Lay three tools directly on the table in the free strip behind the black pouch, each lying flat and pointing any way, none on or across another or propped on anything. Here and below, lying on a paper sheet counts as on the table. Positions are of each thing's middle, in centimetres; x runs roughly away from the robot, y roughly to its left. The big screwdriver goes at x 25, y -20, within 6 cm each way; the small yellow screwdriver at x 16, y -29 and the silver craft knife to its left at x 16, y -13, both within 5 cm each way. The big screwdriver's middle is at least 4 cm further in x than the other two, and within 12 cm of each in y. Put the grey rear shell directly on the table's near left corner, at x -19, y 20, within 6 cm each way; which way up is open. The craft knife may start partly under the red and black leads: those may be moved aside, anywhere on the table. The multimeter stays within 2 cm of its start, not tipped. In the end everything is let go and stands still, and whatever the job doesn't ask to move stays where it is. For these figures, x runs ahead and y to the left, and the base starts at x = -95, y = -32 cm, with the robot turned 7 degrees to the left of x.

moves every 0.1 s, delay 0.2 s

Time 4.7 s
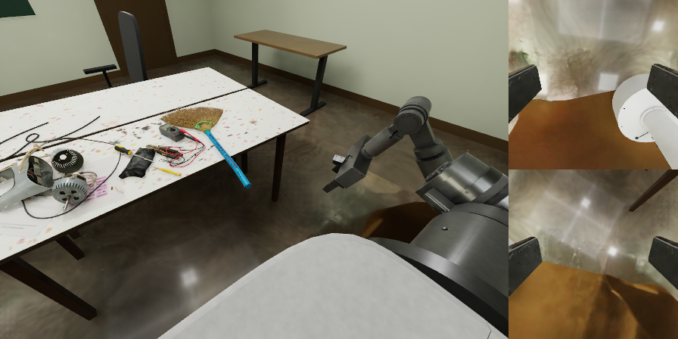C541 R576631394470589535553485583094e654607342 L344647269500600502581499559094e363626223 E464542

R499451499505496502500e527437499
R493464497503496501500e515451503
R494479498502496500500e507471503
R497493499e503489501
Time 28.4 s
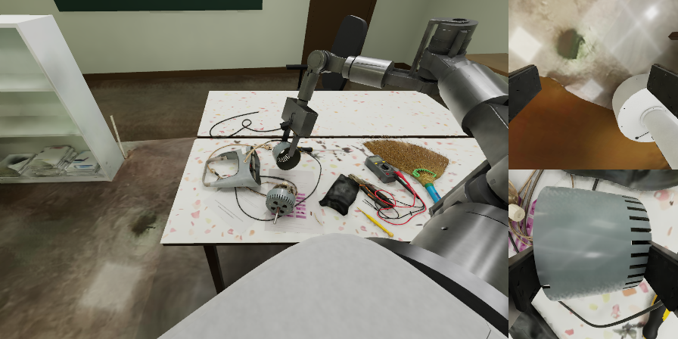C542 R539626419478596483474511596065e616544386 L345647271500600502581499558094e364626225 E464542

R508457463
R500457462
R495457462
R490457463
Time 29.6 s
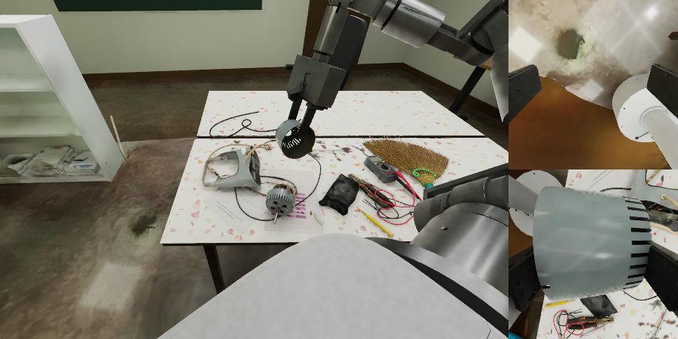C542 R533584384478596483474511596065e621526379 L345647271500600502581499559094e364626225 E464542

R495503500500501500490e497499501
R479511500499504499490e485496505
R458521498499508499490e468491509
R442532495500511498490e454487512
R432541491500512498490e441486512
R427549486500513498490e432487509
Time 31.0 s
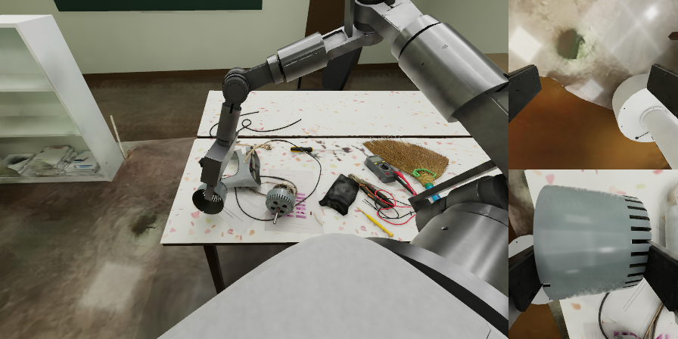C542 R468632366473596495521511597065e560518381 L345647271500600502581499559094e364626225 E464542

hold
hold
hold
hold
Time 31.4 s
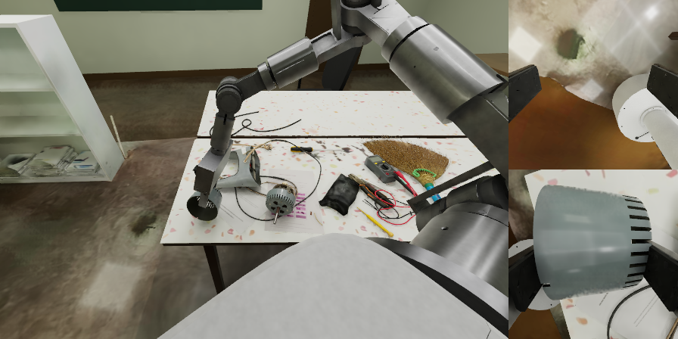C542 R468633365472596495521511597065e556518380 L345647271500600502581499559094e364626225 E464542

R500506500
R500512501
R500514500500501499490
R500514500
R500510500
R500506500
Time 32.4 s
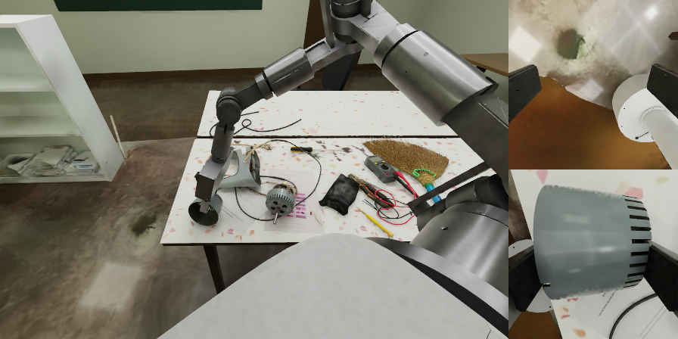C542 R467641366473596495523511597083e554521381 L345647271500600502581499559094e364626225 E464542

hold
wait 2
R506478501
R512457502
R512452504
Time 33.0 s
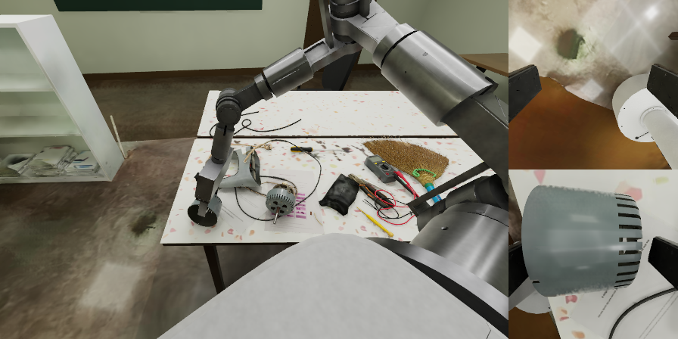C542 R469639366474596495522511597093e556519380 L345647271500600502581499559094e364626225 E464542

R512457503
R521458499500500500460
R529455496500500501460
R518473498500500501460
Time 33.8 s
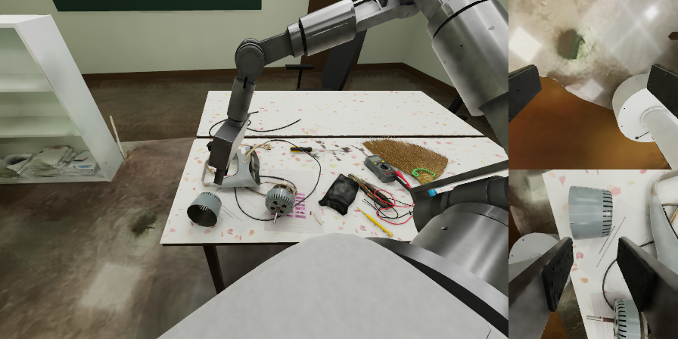C542 R480612366473596496522511597035e573505376 L345647271500600502581499559094e364626225 E464542

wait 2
R504500501500501499500e503501501
R516503504498502498500e513506505
R532507508496504497500e528513511
R548510511495507495500e541520514
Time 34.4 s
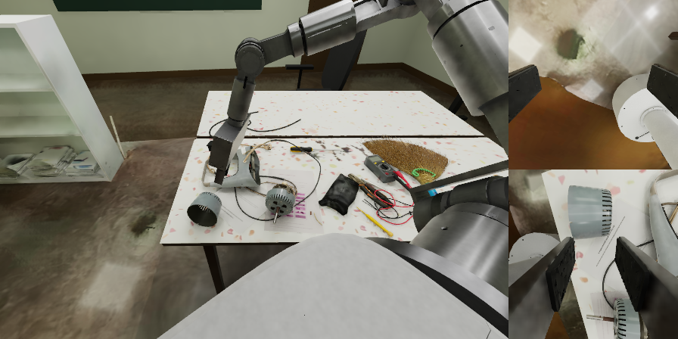C542 R482612366474596495524511596034e577507377 L345647271500600502581499559094e364626225 E464542

R563513514494509493500e553527514
R573515514494511493500e563532511
R582517512494513492500e570536506
R590518509494514491500e575540499
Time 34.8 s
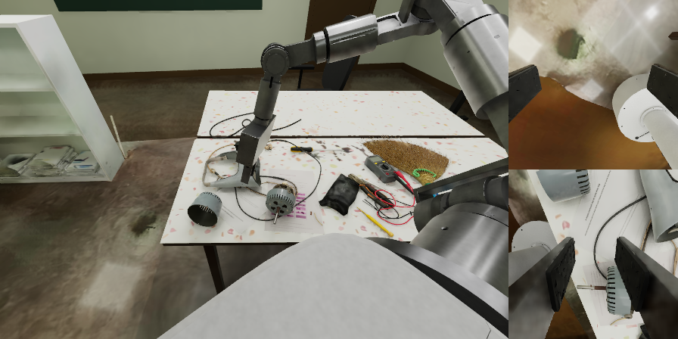C542 R507618371482598490537516592034e596517381 L345647271500600502581499559094e364626225 E464542

R595519506494515490500e577542490
R598519501495516489500e576542481
R598518496496516489500e574540472
R595517490497516489500e569536465
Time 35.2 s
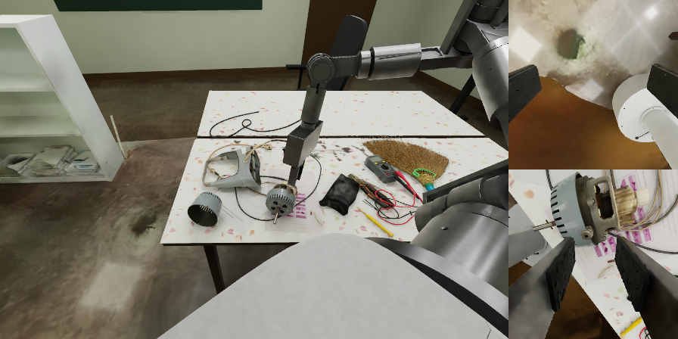C542 R547625374494599485558516580034e626532378 L345647271500600502581499559094e364626225 E464542

R590515485497516489500e561532460
R582512482498516489500e553527458
R571508481499514490500e543522459
R558505482499511491500e533517464
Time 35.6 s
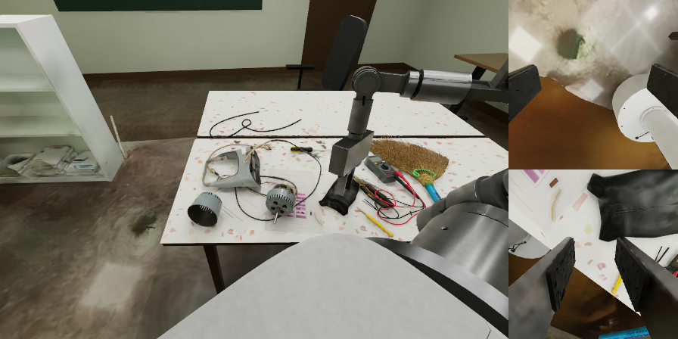C542 R584631368507598481576507564034e651546364 L345647271500600502581499558094e364626225 E464542

R543504484499509493500e523511472
R525502490499506496500e514506483
R509501496e505502493
hold
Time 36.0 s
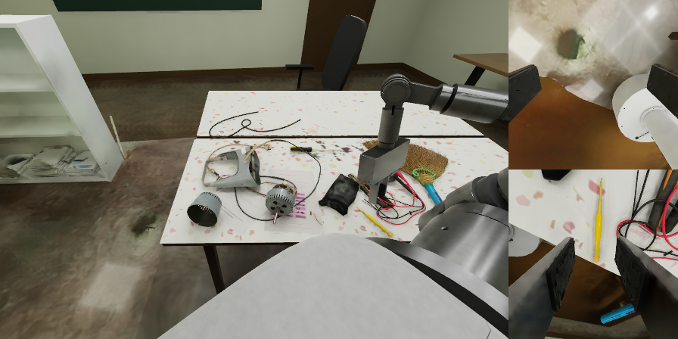C542 R603633362514597478585500553033e663551353 L345647271500600502581499558094e364626225 E464542

hold
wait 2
R501514498e501500499
R503543492500501500500e501500499
R507563484e501499499
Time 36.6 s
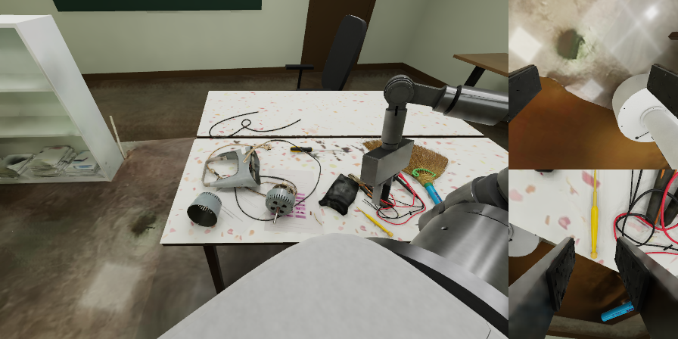C542 R603635362514597479585500553033e664552351 L345647271500600502581499559094e364626225 E464542

R509551482e501499499
R505522490e500499500
R501505497
hold
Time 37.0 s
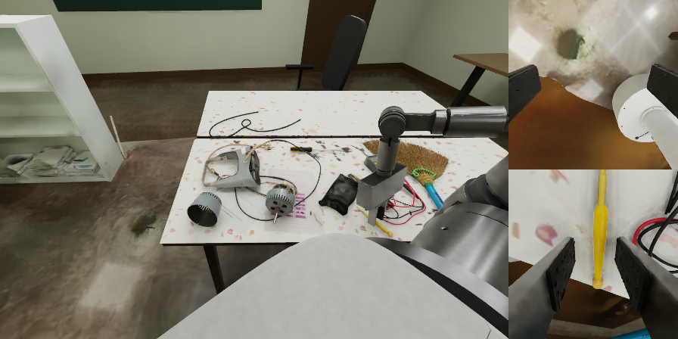C542 R605654356514597478585500553033e664551351 L345647271500600502581499559094e364626225 E464542

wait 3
R500501500
hold
R500501500
R500502500
hold
R500501500
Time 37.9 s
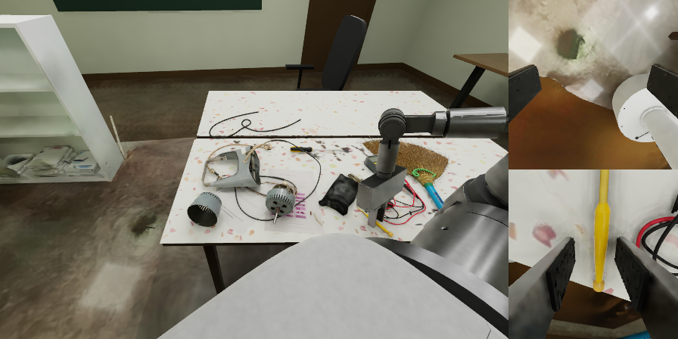C542 R605654356514597478585500553033e664551351 L345647271500600502581499559094e364626225 E464542

R500502500
R500502500
hold
R500501500500501500500
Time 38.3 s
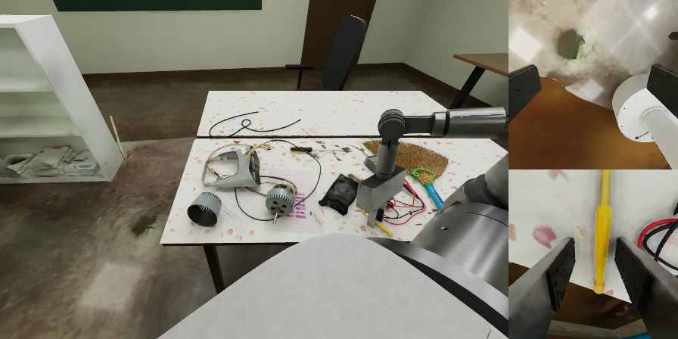C542 R605655356514597478585500553033e664551351 L345647271500600502581499559094e364626225 E464542

R500502500
R500502500
R501502500
hold
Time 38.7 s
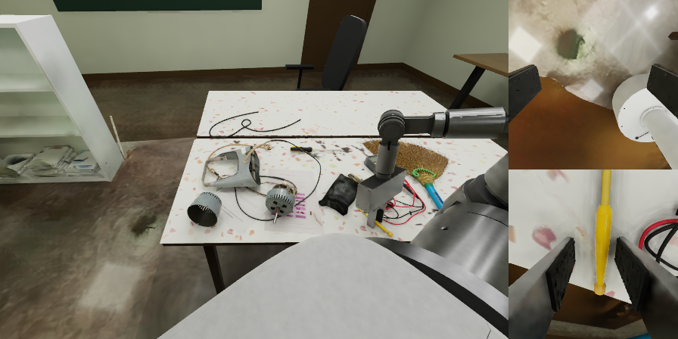C542 R605655356513597478585500552033e664551351 L345647271500600502581499559094e364626225 E464542

R500502500
hold
hold
hold
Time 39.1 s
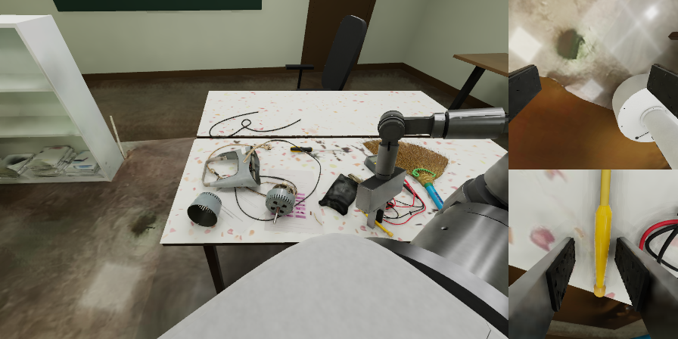C542 R605656356513597478585500552033e664551351 L345647271500600502581499559094e364626225 E464542

R500499500
R500498500
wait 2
R500499500
R500499500500500500466
R500500500500500500466
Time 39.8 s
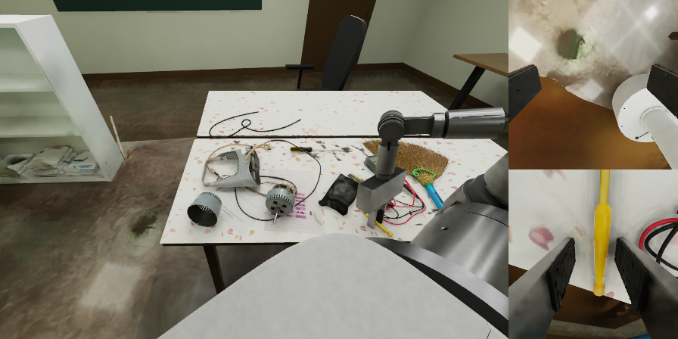C542 R606656356514597478585500552033e663551351 L345647271500600502581499559094e364626225 E464542

R500500500500500500485
R500499500500500500490
R500500500500500500490
R500500500500500500490
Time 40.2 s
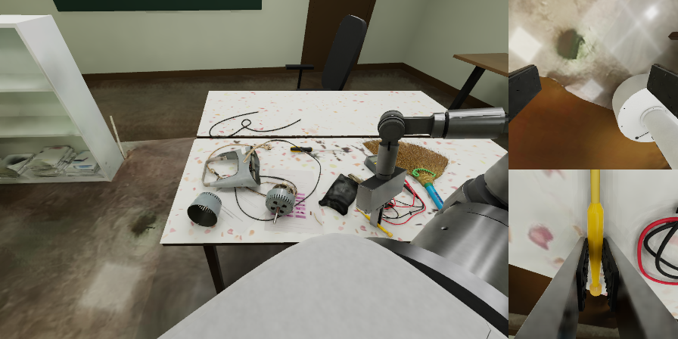C542 R606656356514597478585500552010e664552351 L345647271500600502581499559094e364626225 E464542

R500476500
R500452500
R502447514
R504450526
R502472518
R499492505
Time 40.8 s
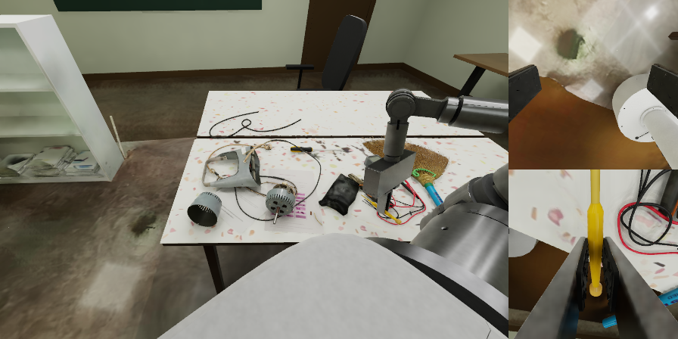C542 R607635361514596478585499552010e666553348 L345647271500600502581499558094e364626225 E464542

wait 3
R500501502e499500501
R499502509500497501490e497498505
R497502519500494501490e493497510
R495504528500492501490e489496515
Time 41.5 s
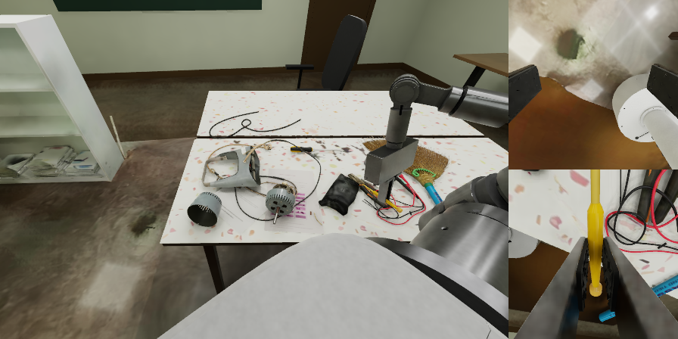C542 R607633364514597478585500553010e665552350 L345647271500600502581499559094e364626225 E464542

R494506535501489502490e486495518
R494508541501488502490e484495520
R494509546501486501490e480495524
R494510549501484501490e477496526
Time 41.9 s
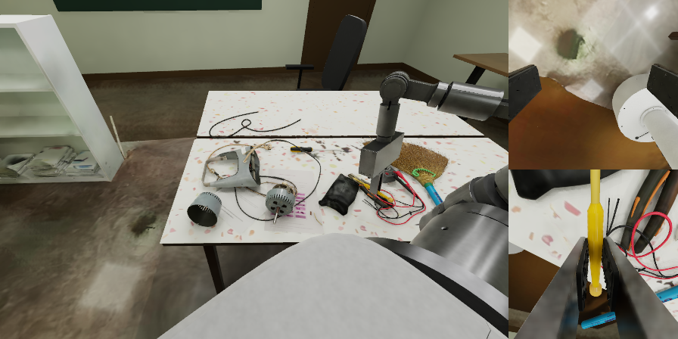C542 R604636378514597481575502566010e659551356 L345647271500600502581499559094e364626225 E464542

R494511551501484500490e475497526
R494512552501483500490e473498526
R494513551501482500490e472499525
R495513549501483499490e472500524
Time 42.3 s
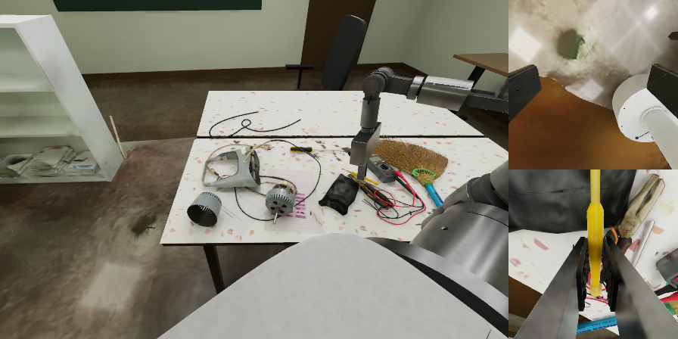C542 R602640400517597486556502583010e650549366 L345647271500600502581499559094e364626225 E464542

R496513546500484498490e472501522
R497512542500484498490e473502520
R497511537501485498490e476503516
R498510532500487498490e479503514
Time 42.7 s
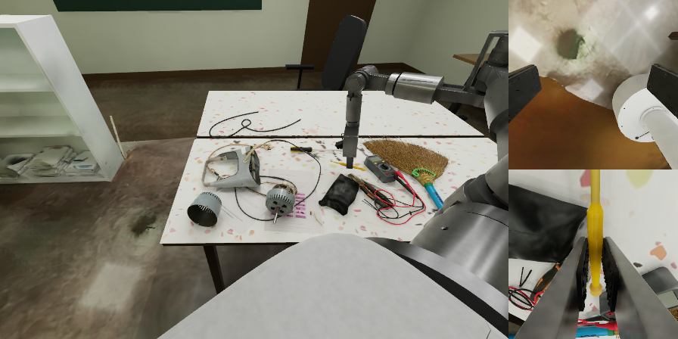C542 R600645420521597491534501594010e639549375 L345647271500600502581499559094e364626225 E464542

R499508526500490498490e482503511
R499506518500493498490e487502508
R499504510500496499490e492501504
R499501504e498500501
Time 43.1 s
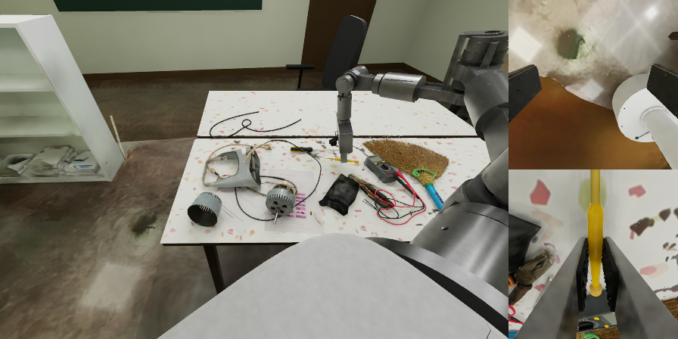C542 R600649431525597495519500598010e632550380 L345647271500600502581499559094e364626225 E464542

hold
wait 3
R501506500
R501512499
R501514499
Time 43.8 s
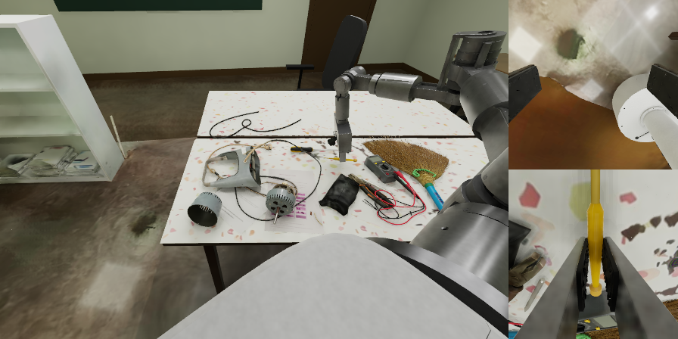C542 R600650432525597496517500598010e630551381 L345647271500600502581499559094e364626225 E464542

R500510500
R500507500
R500504500500499500517
R500501500500499500517
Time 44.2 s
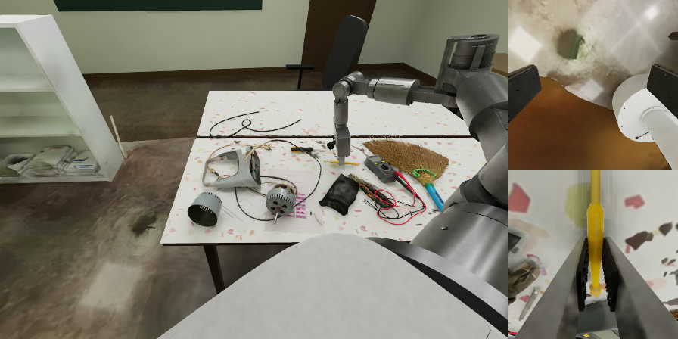C542 R600654432525597496517500599010e629552381 L345647271500600502581499559094e364626225 E464542

R500500500500500500508
hold
hold
hold
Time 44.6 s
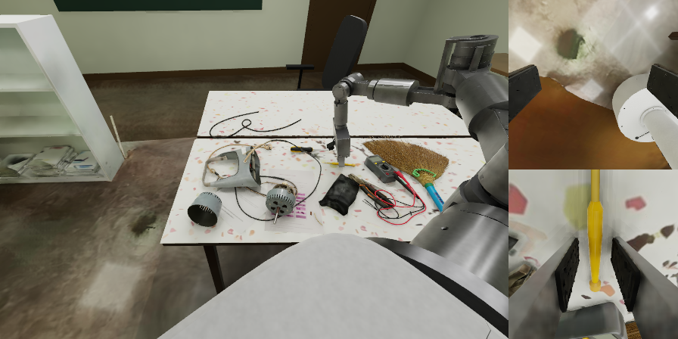C542 R600654432525597496517500599026e630551381 L345647271500600502581499559094e364626225 E464542

R500476500
R500453500
R499443501
R499444501
R499467501
R499490501
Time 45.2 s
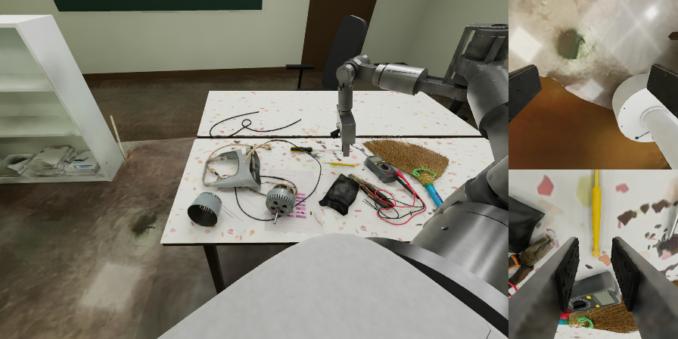C542 R600634431526596495517500599026e631547380 L345647271500600502581499559094e364626225 E464542

hold
hold
R505502497500502501500e506501496
R516504489502506503500e522504487
R529508478503512505500e541508474
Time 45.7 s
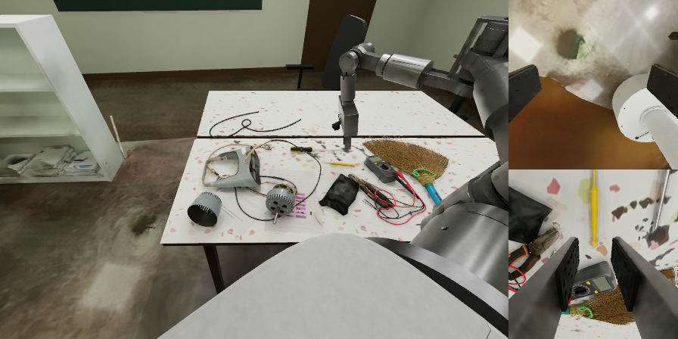C542 R600631431525597496517500598026e635545377 L345647271500600502581499559094e364626225 E464542

R539510468504518507500e554511461
R542511459504521509500e560513448
R540511452504522510500e560515439
R534510451504522510500e553515436
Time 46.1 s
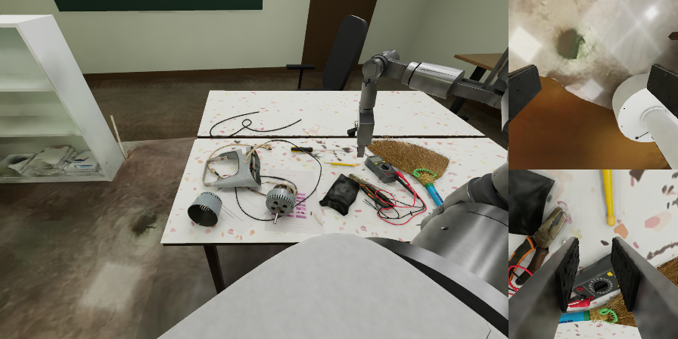C542 R615636418515599496540497592026e652549363 L345647271500600502581499558094e364626225 E464542

R527508453504520508500e543513439
R519505462503516507500e530511449
R509502477502510505500e517508468
R504501491501504502500e506503488
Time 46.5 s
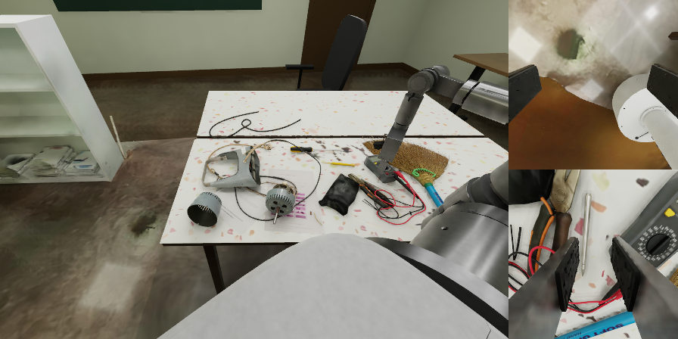C542 R626639399502600499565499576026e669554342 L345647271500600502581499558094e364626225 E464542

hold
hold
hold
hold
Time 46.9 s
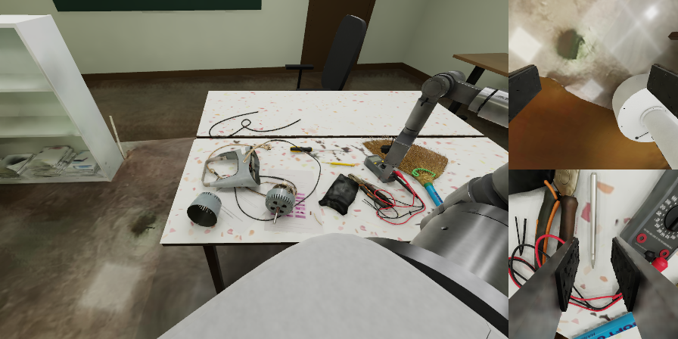C542 R627639398500600500568499574026e673555336 L345647271500600502581499559094e364626225 E464542

R498510502e498498505
R494533506e494494512
R494550506e491491518
R498542502499501499500e492493515
R500519499e496498507
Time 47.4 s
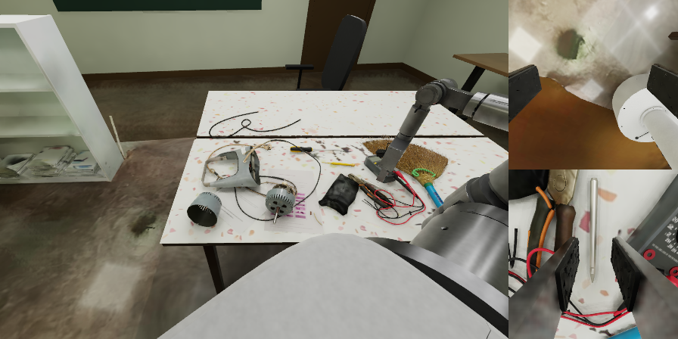C542 R624650400500600501567499574026e671554338 L345647271500600502581499559094e364626225 E464542

R499504500
hold
hold
hold
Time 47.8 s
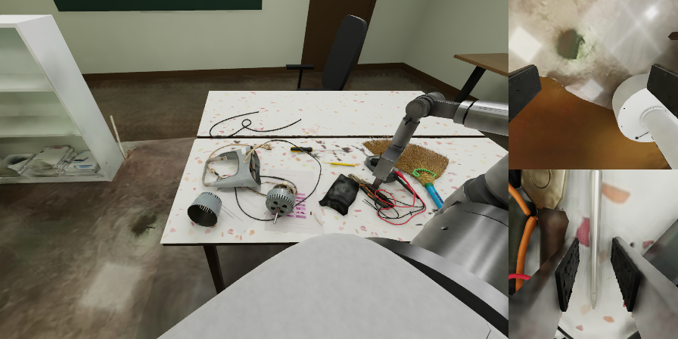C542 R625655400501600500568499574026e670553341 L345647271500600502581499559094e364626225 E464542

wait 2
R500501500
R500502500
hold
R500501500
R500502500
hold
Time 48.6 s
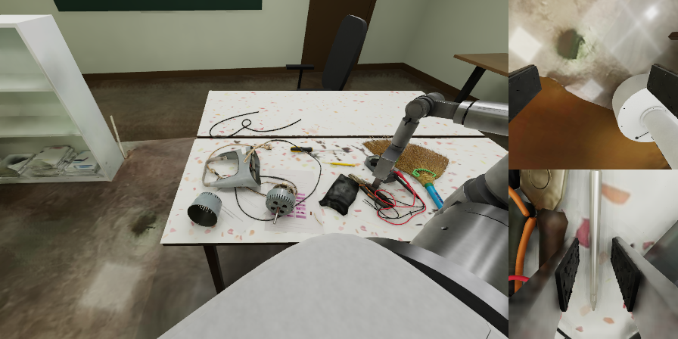C542 R624656400501600500568499574026e670553341 L345647271500600502581499559094e364626225 E464542

R500501500
R500501500
R500502499
hold
R500501500
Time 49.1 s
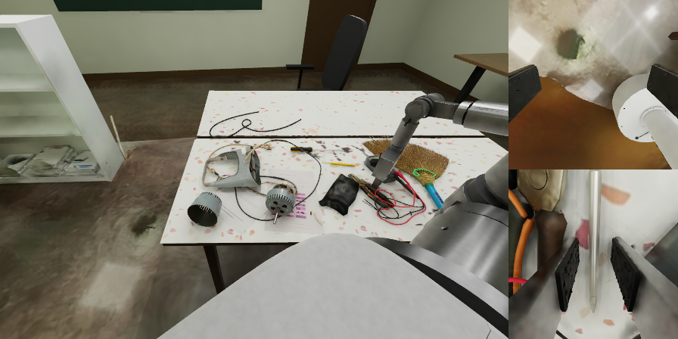C542 R624656400500600500568499573026e670553341 L345647271500600502581499559094e364626225 E464542

R500500500
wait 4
R500499500
R500499500500500500473
R500500500500500500473
R500500500500500500492
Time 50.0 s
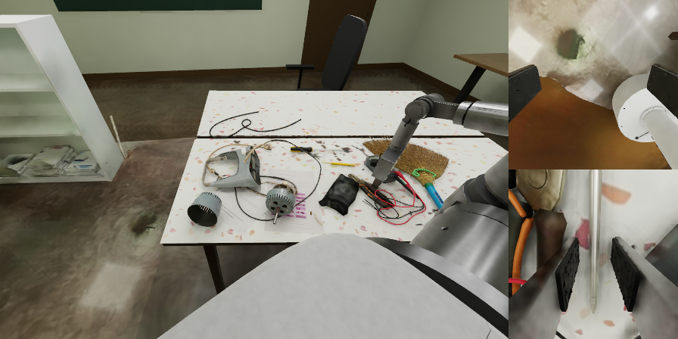C542 R624656400500600500568499573008e670553341 L345647271500600502581499559094e364626225 E464542

R500500500500500500493
R500499500500500500493
R500500500500500500493
R500476500
R500452500
R500446502
R500450501
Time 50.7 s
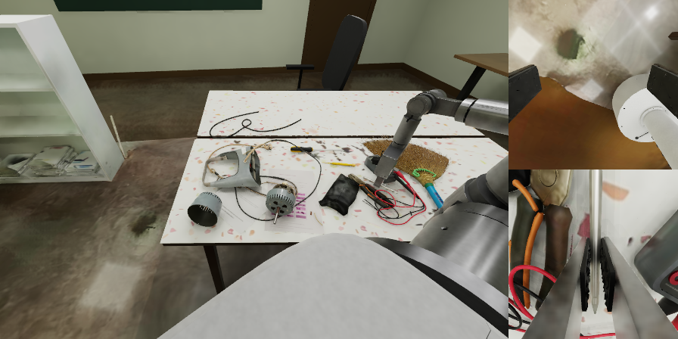C542 R625644399501600499568500573007e671554340 L345647271500600502581499559094e364626225 E464542

R499472501
R500492501
hold
hold
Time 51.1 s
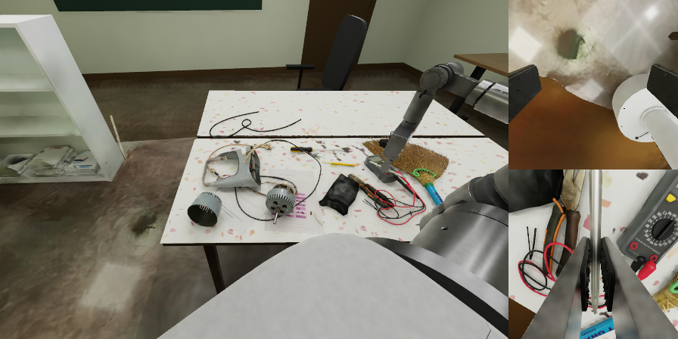C542 R624634400500600500568500573007e671555339 L345647271500600502581499559094e364626225 E464542

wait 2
R496501504500499500493e497499505
R486502514500496500493e490495518
R472503526499491500493e480491534
R458506536499487500493e469489548
R446510542499485500493e458489556
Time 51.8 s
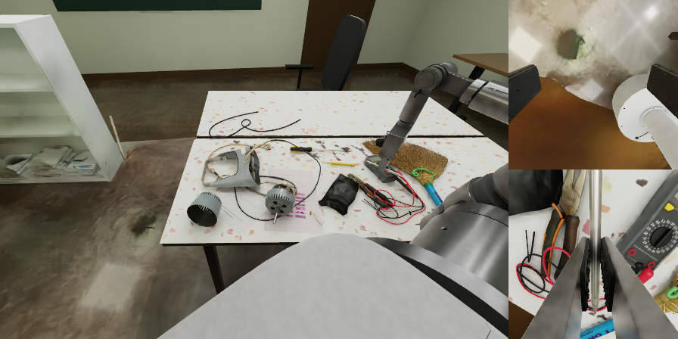C542 R619635405501600500563500577007e666553347 L345647271500600502581499558094e364626225 E464542

R434513544499484500493e447489560
R425514543500483500493e438491559
R420518538500482500493e433495554
R420521531500482500493e430499547
